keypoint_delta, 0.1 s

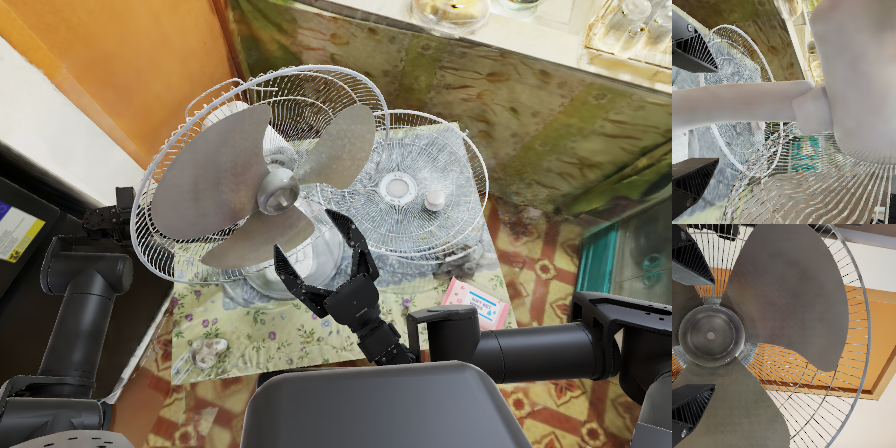R -49 518 195, -58 -20 79, 81 -12 57, 87. L -202 696 297, 96 18 23, 22 11 -97, 78. Camera 898, 0 94 35, 100 0 0

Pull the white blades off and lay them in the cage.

R500500500503500503496501497 L502497503499501500499500500
